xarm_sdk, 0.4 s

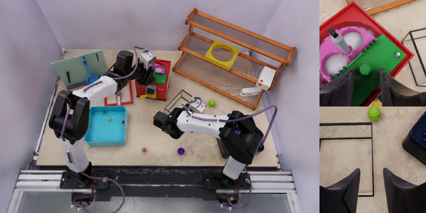R 263 -167 107, 69 -59 -43, -65 -76 0, 37. L 456 29 160, 53 -73 -44, -80 -59 2, 39. Camera -155 3 963, 48 -2 -88, 0 -100 2
right.set_servo_cartesian([262.6, -167.3, 107.4, -179.4, -64.6, -41.1])
right.set_gripper_position(350)
left.set_servo_cartesian([456.3, 28.8, 160.0, 178.0, -63.6, -51.8])
left.set_gripper_position(367)

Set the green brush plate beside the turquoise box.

right.set_servo_cartesian([262.7, -167.4, 107.3, -179.4, -64.6, -41.1])
right.set_gripper_position(361)
left.set_servo_cartesian([461.9, 26.9, 162.5, 180.2, -64.9, -53.6])
left.set_gripper_position(355)
